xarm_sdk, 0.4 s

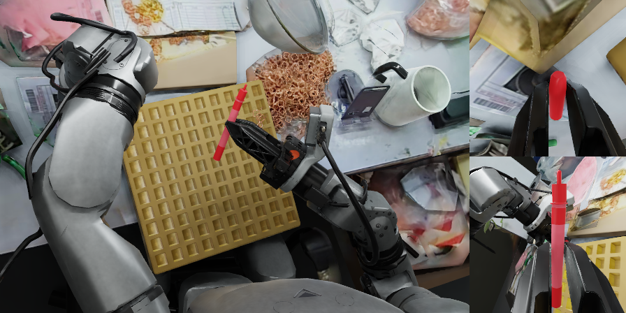R 250 26 310, 62 77 -16, 39 -48 -79, 10. L 295 211 183, -18 7 -98, -62 -78 5, 13. Camera 164 206 856, 8 -31 -95, -4 -95 31
right.set_servo_cartesian([249.9, 26.2, 309.7, -101.5, -36.6, -31.6])
right.set_gripper_position(105)
left.set_servo_cartesian([294.7, 211.4, 182.8, 176.9, 10.5, -38.9])
left.set_gripper_position(132)

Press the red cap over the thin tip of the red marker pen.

right.set_servo_cartesian([249.8, 17.0, 302.8, -104.4, -41.6, -26.0])
right.set_gripper_position(0)
left.set_servo_cartesian([296.7, 207.2, 210.0, 175.3, 0.8, -35.7])
left.set_gripper_position(0)
